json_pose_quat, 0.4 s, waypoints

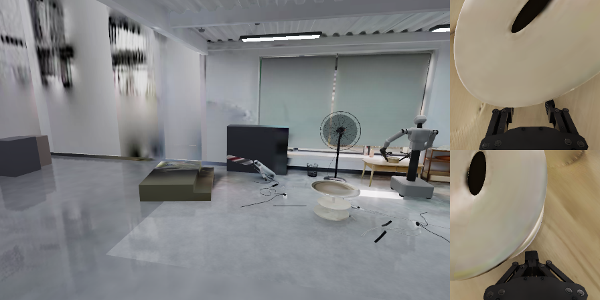R 441 29 32, 36 61 -71, 87 -50 1, 0. L 429 251 34, 42 -51 -76, -91 -24 -34, 44. Camera -4762 2376 1261, 95 21 -22, 22 -98 0
{"right": {"position": [0.441, 0.029, 0.032], "rotation": [0.188, -0.800, -0.464, -0.331], "gripper": 0.000}, "left": {"position": [0.429, 0.251, 0.034], "rotation": [0.058, 0.707, -0.615, 0.345], "gripper": 0.044}}

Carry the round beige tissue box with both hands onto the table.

{"right": {"position": [0.440, 0.021, 0.033], "rotation": [0.189, -0.802, -0.462, -0.329]}, "left": {"position": [0.428, 0.261, 0.035], "rotation": [0.056, 0.709, -0.614, 0.342]}}
